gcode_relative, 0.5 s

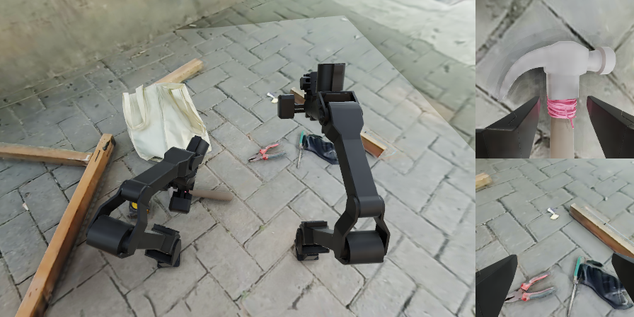R 351 -211 282, 78 0 -63, 1 -100 2, 86. L 209 173 35, 16 21 -97, 98 -17 12, 43. Camera -172 18 827, 53 -3 -85, -5 -100 1

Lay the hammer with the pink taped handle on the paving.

T2 G91 G1 X2.0 Y3.3 Z-13.0 A0.0 B-0.1 C0.3 S0.0
